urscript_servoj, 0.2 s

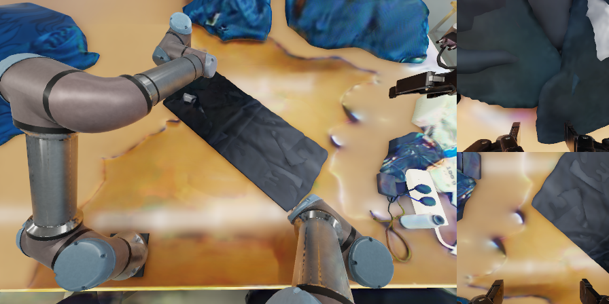R joints 44 -126 111 -94 -71 -41, 374 -430 408, 45 1 -89, 2 100 2, 88. L joints 66 -42 68 -122 -74 -70, 807 229 40, 21 22 -95, -73 68 0, 54. Camera 77 1 759, 39 -1 -92, -1 -100 0
servoj([0.7631, -2.1914, 1.9402, -1.6445, -1.2351, -0.7196]) # right
rq_move(0) # right
servoj([1.1511, -0.7350, 1.1921, -2.1225, -1.2900, -1.2139]) # left
rq_move(96) # left

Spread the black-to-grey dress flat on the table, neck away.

servoj([1.1368, -0.7392, 1.2227, -2.1560, -1.2454, -1.2244]) # left
